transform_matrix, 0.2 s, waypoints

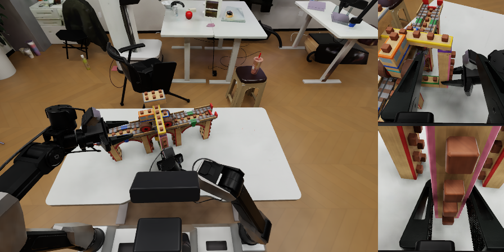R 332 32 86, 90 35 -28, 36 -93 0, 31. L 281 139 336, 41 -88 -22, -91 -42 -2, 56. Camera -86 -54 804, 62 -4 -78, -4 -100 1
right matrix: 0.258 0.362 0.896 0.332 0.100 -0.932 0.348 0.032 0.961 0.000 -0.277 0.086; gripper: 0.031
left matrix: 0.079 -0.907 0.415 0.281 -0.206 -0.422 -0.883 0.139 0.975 -0.016 -0.221 0.336; gripper: 0.056

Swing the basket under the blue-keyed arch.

right matrix: 0.240 0.464 0.853 0.338 0.122 -0.886 0.448 0.013 0.963 -0.004 -0.269 0.087; gripper: 0.029
left matrix: 0.079 -0.907 0.413 0.281 -0.207 -0.420 -0.884 0.139 0.975 -0.015 -0.221 0.336
